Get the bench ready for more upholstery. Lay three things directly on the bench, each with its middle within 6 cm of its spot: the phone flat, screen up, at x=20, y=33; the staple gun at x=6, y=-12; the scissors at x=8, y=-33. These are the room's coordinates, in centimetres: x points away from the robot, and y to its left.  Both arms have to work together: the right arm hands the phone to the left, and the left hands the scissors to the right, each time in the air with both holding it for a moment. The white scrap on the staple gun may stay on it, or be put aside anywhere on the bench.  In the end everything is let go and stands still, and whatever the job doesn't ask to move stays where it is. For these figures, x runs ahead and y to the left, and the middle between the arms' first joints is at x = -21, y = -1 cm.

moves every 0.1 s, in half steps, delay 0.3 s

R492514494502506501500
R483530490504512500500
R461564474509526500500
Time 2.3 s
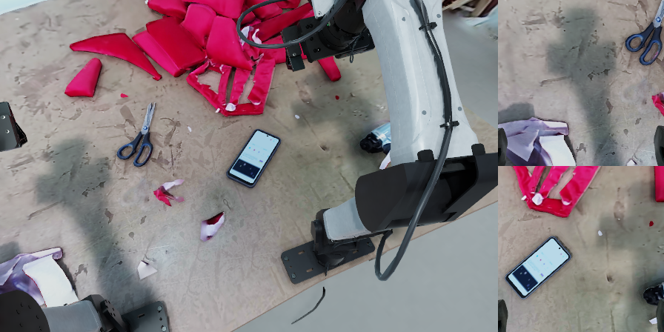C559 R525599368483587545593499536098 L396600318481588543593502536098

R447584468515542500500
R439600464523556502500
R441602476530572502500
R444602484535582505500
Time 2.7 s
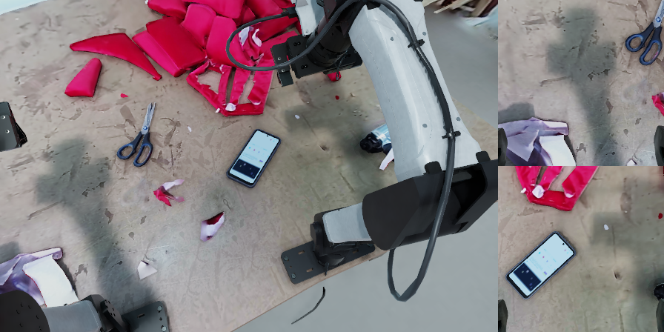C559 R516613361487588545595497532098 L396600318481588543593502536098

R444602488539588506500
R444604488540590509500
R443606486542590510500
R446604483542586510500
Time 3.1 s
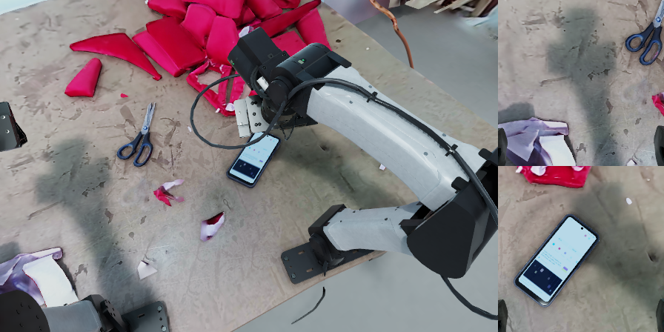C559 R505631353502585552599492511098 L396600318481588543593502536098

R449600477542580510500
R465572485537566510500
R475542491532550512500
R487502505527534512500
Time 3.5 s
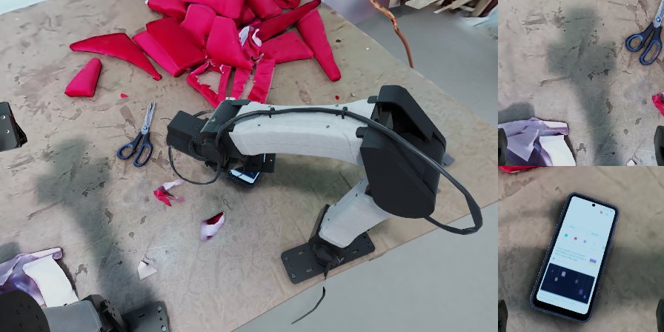C559 R493653347524578557596490474098 L396600318481588543593502536098

R496484509521520507500
R505482509515510500500
R510484507511504494500
R511486505509500491500
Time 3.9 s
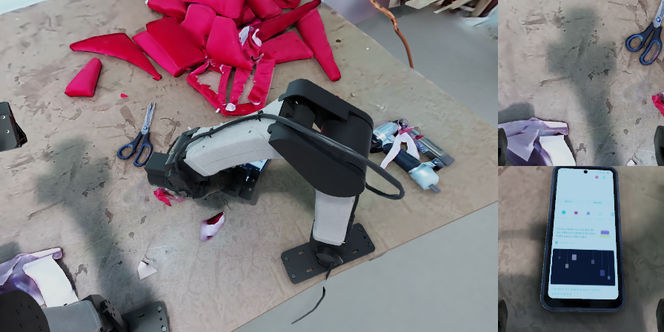C559 R489660345531575559589500454098 L396600318481588543593502536098

R511486505507500490500
R512488503505498489500
R510492502502498490500
R509496500501498494500
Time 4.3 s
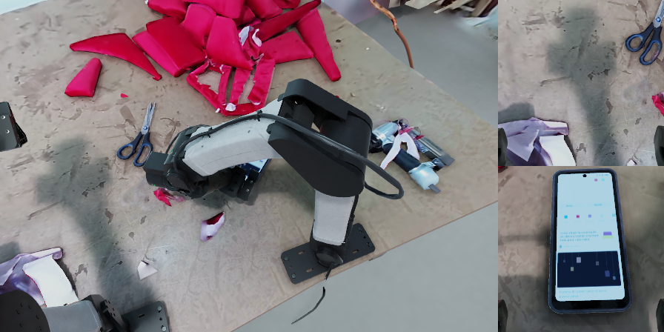C559 R489659346531573561588502452098 L396600318481588543593502536098

R504498500
hold
hold
hold
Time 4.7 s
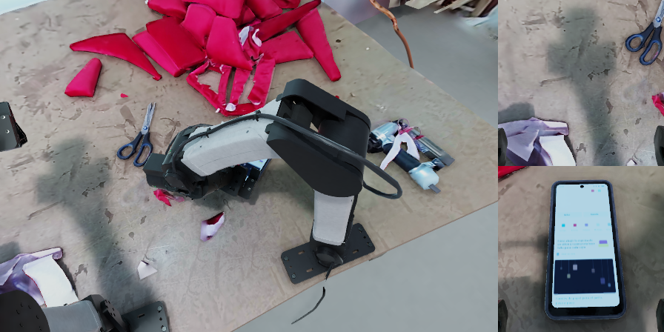C559 R490658346534571562588500453098 L396600318481588543593502536098

hold
R501520513501496503500
R502540529501490503500
R517560549501492503500
R529568563502496505500
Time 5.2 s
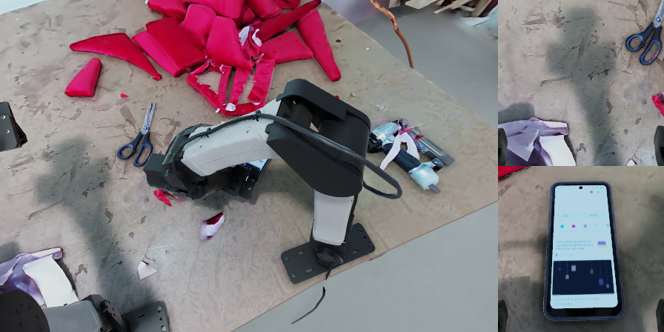C559 R490659347533571562589499454098 L396600318481588543593502536098

R519556555504498506500
R504544539504498506500
R495536526504498506500
R500536520
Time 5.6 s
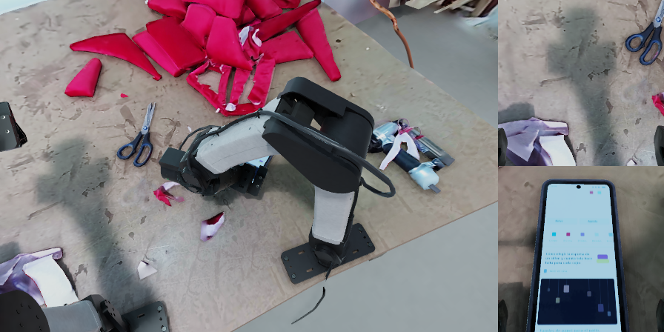C559 R496667353534571561589498454098 L396600318481588543593502536098

R509532515501502503500
R510526511
R507516510
R506512505
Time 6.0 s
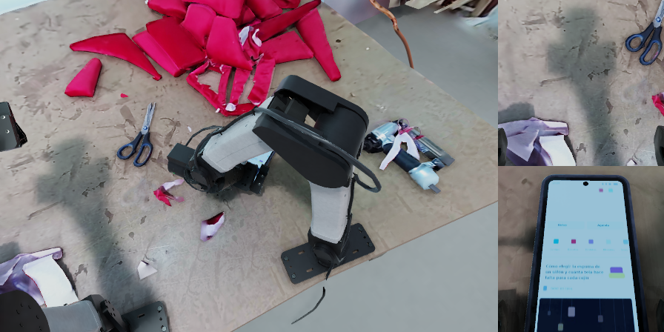C559 R496672356532571562589499455098 L396600318481588543593502536098

R507510503
R507510503
R507508503
R509508504
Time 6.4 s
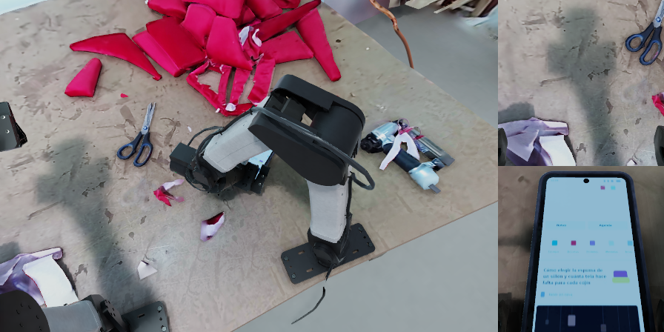C559 R495673356532571562589500455098 L396600318481588543593502536098

R507508503
R504504502
hold
hold
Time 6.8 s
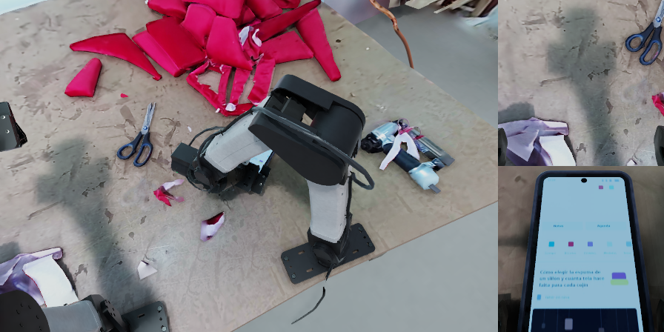C559 R497674357532571562589500454098 L396600318481588543593502536098

hold
hold
R501500498499500497460
R500500500499500497460
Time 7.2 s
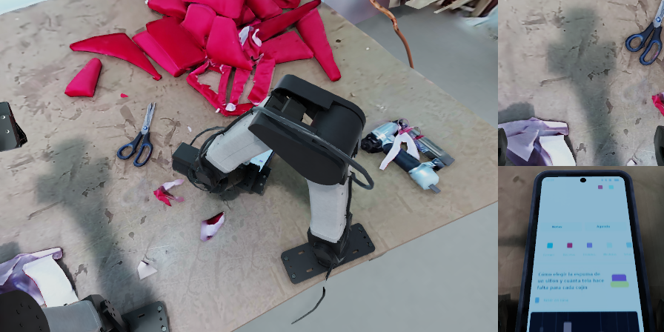C559 R496674357532571562589500454098 L396600318481588543593502536098

R500500500500500500460
R500500500500500500460
R500500500500500500460
R500488500 L510510511498502499500
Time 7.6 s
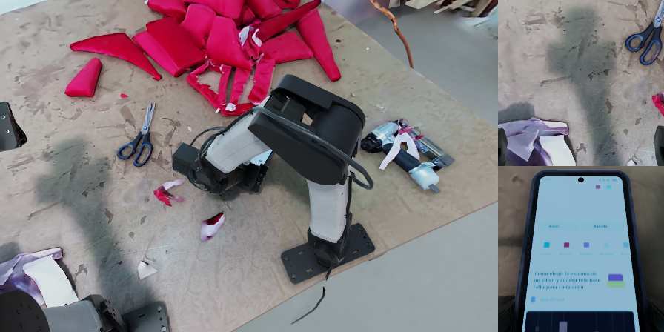C559 R497674357532571562589500454081 L396600318481588543593502536098

R500474500 L520522524496502498500
R485448495503494499490 L544548553491504496500
R470424493505486498490 L558568576486504496500
R427410487514466502490 L569586596485504495500
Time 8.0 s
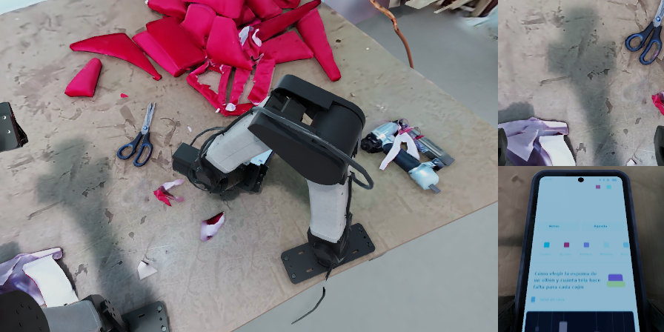C559 R497674357533571562589499454081 L399602320483589542594502534098

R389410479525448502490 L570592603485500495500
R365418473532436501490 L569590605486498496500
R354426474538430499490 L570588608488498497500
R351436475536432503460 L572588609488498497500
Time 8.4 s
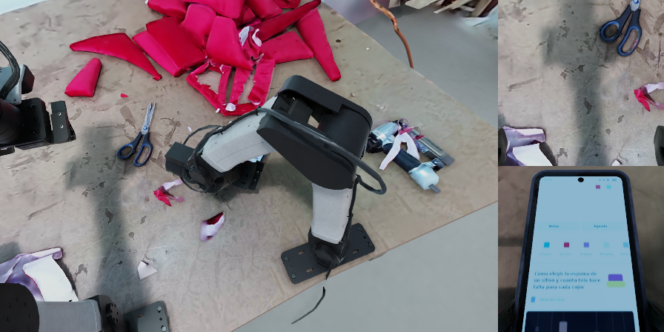C559 R489667353525570567594498467081 L411615332490594533597501525098

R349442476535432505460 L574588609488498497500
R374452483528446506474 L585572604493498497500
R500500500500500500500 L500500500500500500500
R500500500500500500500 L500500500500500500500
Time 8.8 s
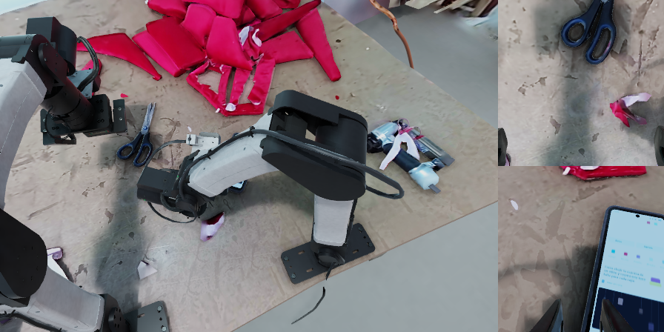C559 R469659348499558582600498503001 L425633348495597522598501520098

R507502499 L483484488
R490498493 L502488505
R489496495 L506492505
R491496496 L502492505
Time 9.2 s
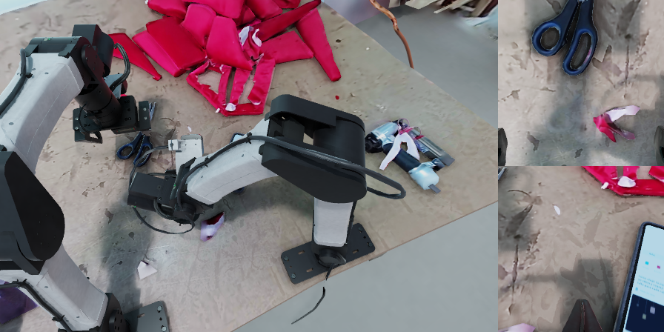C559 R466658347495555583599496509000 L428638351495598519598501521098

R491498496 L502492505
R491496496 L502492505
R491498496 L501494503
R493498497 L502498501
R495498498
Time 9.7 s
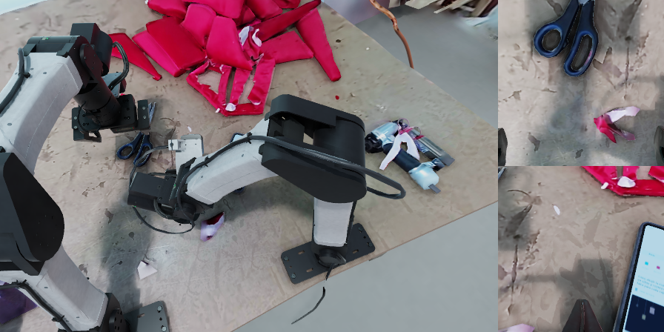C559 R465658347494555583599496509000 L428637352495598520598500520098

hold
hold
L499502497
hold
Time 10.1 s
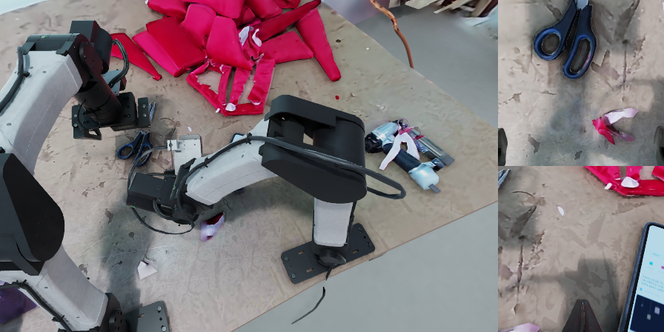C559 R465658347493555583599497510000 L429636352495598521598500520098

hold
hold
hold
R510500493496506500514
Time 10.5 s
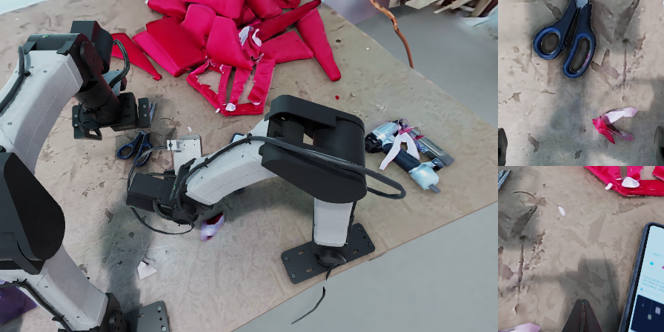C559 R465658347493555583599497510000 L429637352495598520598500520098

R518500488493512501513
R540500474485528504540
R556500463476542509536
R569500454472552509540
R584506448468558508540
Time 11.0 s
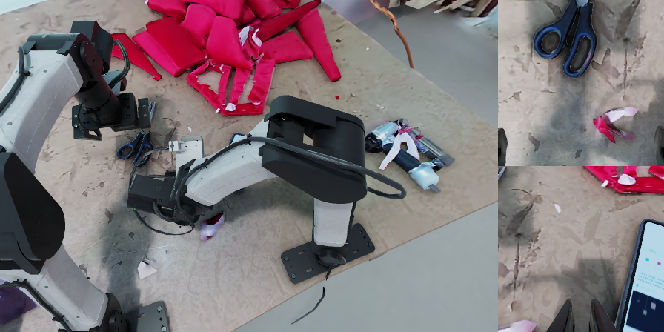C559 R467658346496557582600497506026 L429637352495598520598501520098

R581508455472550503540
R571508464476542500523
R548502475485530500508
R527496484489518500500
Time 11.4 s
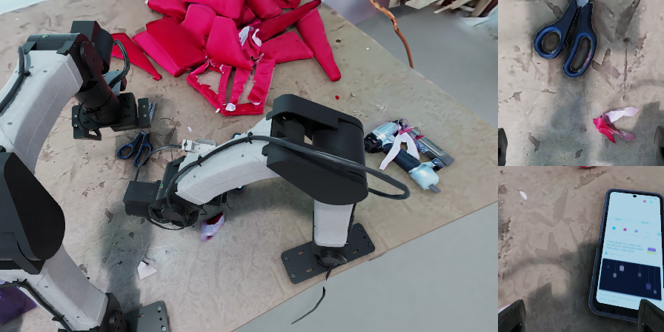C559 R475658339510567574599503484089 L429637352495598520598501520098

R515492491494512499500
R509492495496508498500
R506492496496506498500
R506492496
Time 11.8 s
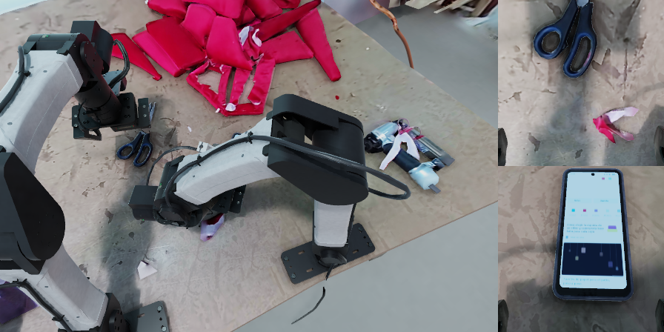C559 R480660337517571569596502474097 L429637352495598520598501520098

R506494496
R507498499
R504498500
hold
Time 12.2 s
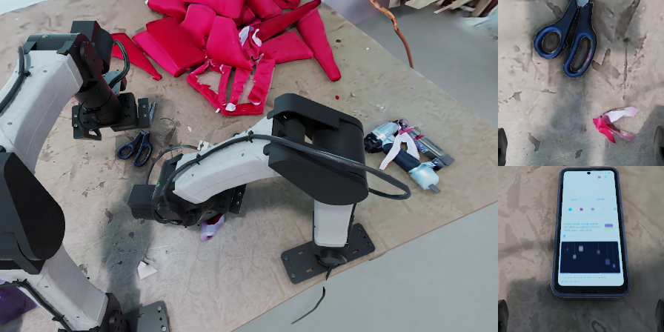C559 R480659336519571567596502472097 L429637352495598520598501520098

hold
hold
hold
R498520519501496503500
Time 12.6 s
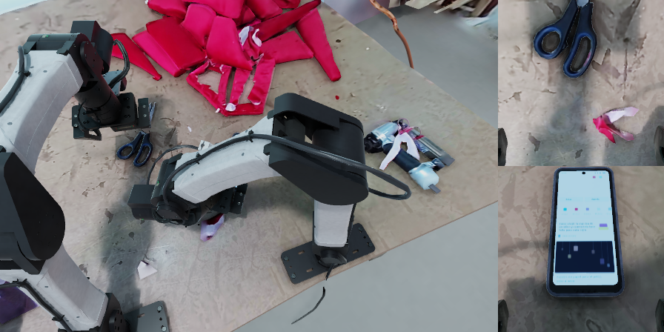C559 R481658336520572567596501471097 L429637352495598520598501520098

R498538534503492503500
R510558557504494502500
R518564574504496500500
R509554563506496501500
R502544545506496501500
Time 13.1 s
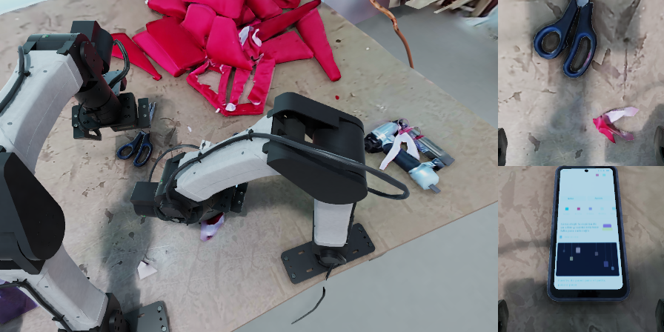C559 R483664341520572566596501471097 L429637352495598520598501520098

R496540529506494501500
R500538524505496498500
R506532520504498495500
R511526516505500494500
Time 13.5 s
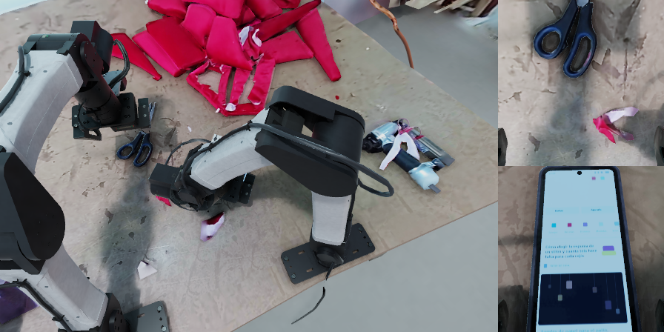C559 R484670347519573566596502470097 L429637352495598520598501520098

R510518511504498495500
R511512509504498495500
R511510509504498495500
R510508507504498495500
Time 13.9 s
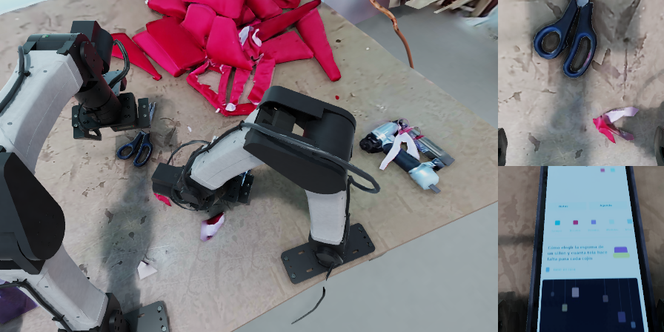C559 R484673348519573566595501470097 L429637352495598520598501520098

R510508507504498495500
R510508507504498495500
R508506506504500495500
R504504506
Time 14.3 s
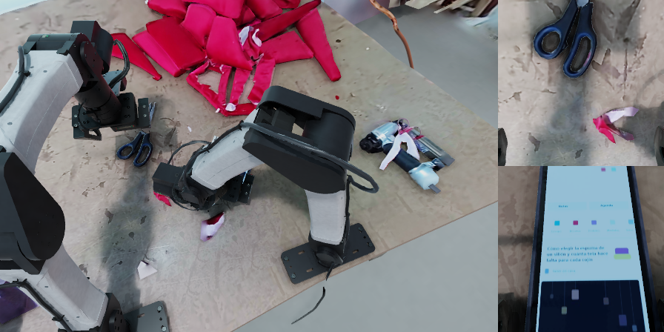C559 R484673349519573566596501471097 L429637352495598520598501520098

R503502503
hold
hold
hold
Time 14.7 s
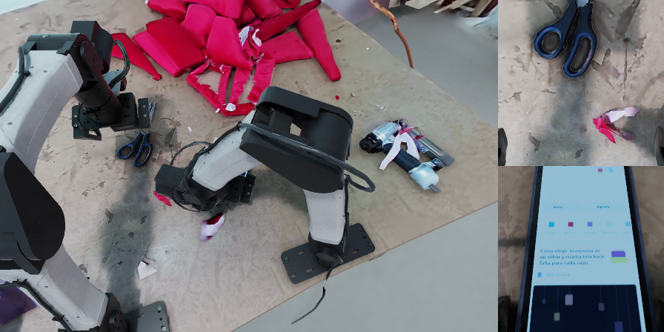C559 R485674349521571567596500471097 L429637352495598520598501520098

hold
R501502498500500500460
R501500498500500500460
R498500499500500500460
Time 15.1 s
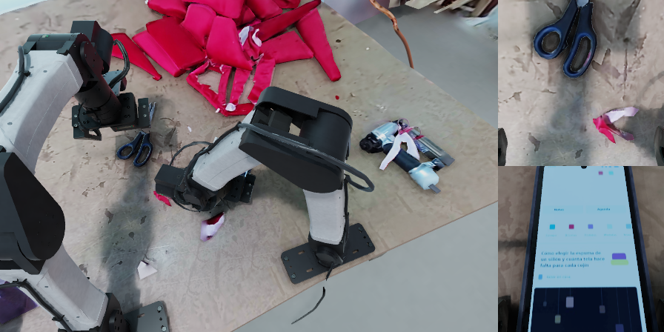C559 R485674350521571567596500471097 L429637352495598520598501520098

R500500500500500500460
R500500500500500500460
hold
hold
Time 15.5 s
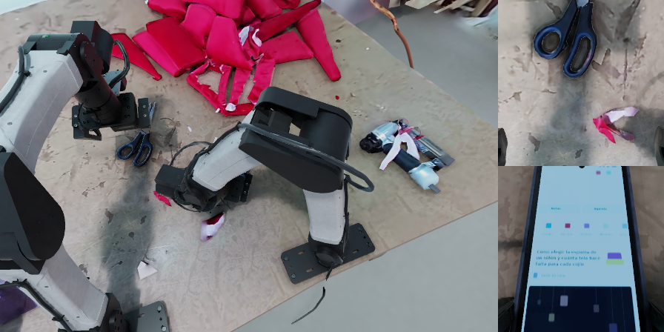C559 R485674350521571567596500471081 L429637352495598520598501520098

R500486500
R500470500
R500456500
R498442499
R493444501
R487454505503500508490
R489468504503500508490
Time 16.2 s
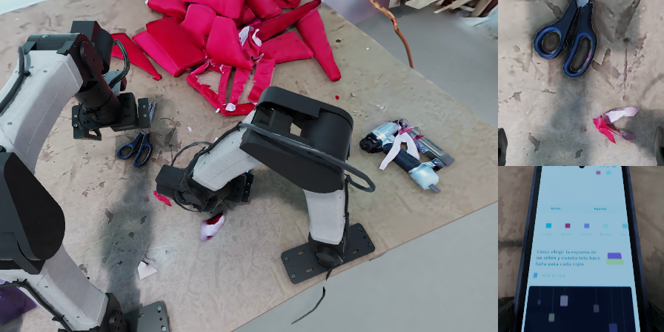C559 R487673349523571566596496471081 L429637352495598520598501520098

R489474504502500505490
R488474503503500508490
R488474503503500508490
R487476505503500508490
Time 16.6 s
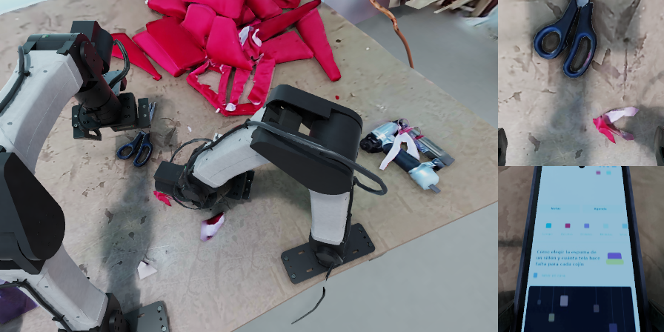C559 R487670349523571566596496471081 L429637352495598520598501520098

R488482503502500505490
R492492503
hold
hold
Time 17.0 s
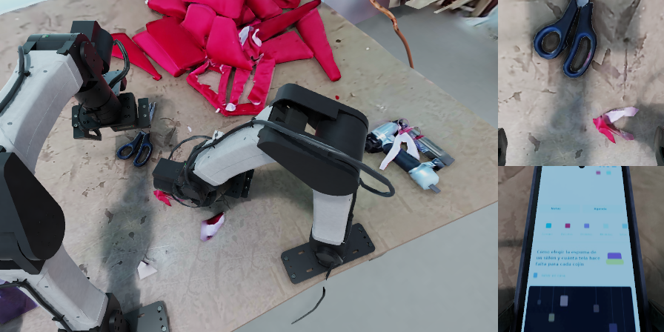C559 R486667349521571567596500471081 L429637352495598520598501520098

hold
R490496498503494499490 L505500502
R479488497507488499490 L513500506
R454472495513476499490 L530502511
R428456494522464499490 L545508516
R401444496530452500490 L563512521
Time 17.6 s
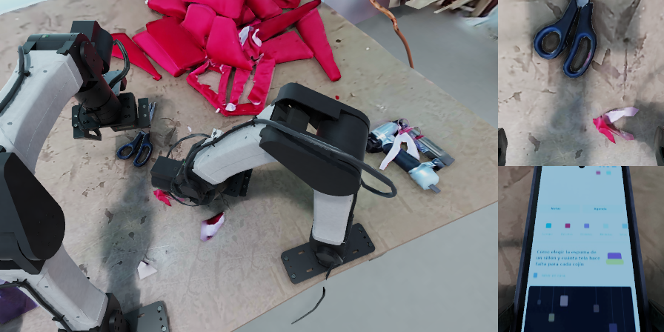C559 R485667349520571567596499473081 L430636353495598521598501519098

R387436498538446504490 L570512525
R385440502540446503490 L574512526
R385444502542446503490 L573512524497494501500
R404454503535456505490 L564512518496492500500
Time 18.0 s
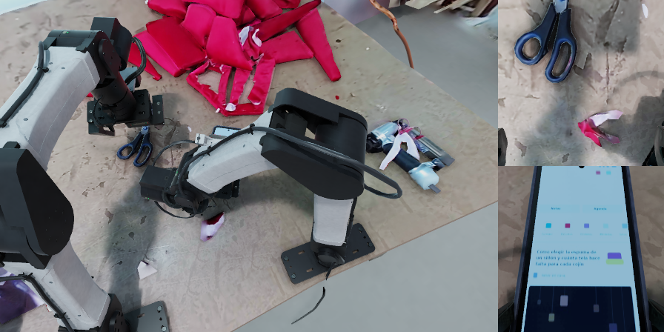C559 R474663346506566575600499493081 L439637356496598521599500517098

R426464504531466505490 L554512515496492500500
R456476506523480503490 L536510507496492500500
R473482506518490504490 L523510502495492502500
R485486504513496506490 L508508497497494503500
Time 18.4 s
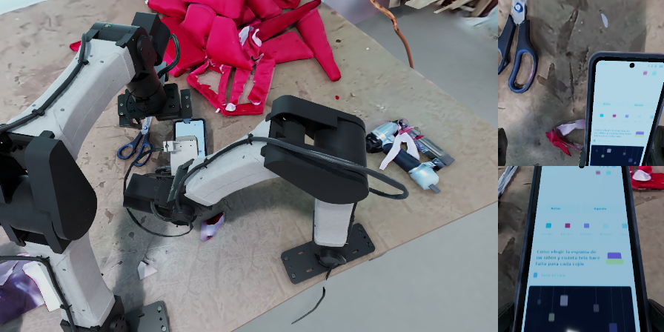C559 R459657345485555582598498519081 L452638362497598522599500516098

R489490504510498507490 L502506496497494503500
R492494503510500507490 L498506495497496503500
R492494503508500506490 L498506495
R493494501508502508490 L498506495
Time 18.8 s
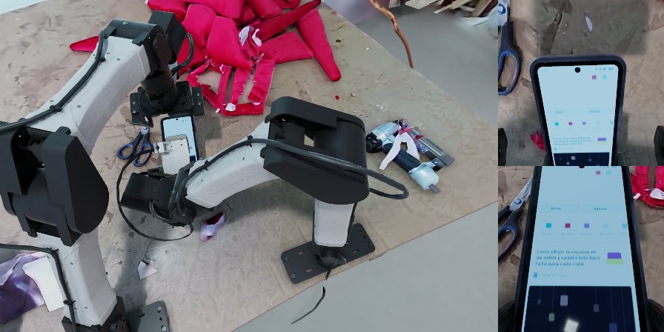C559 R458656346483553583597496522081 L454638362497598521598500518098

R493494501504500506490 L498506495
R496498500 L498506495
L500506496
hold
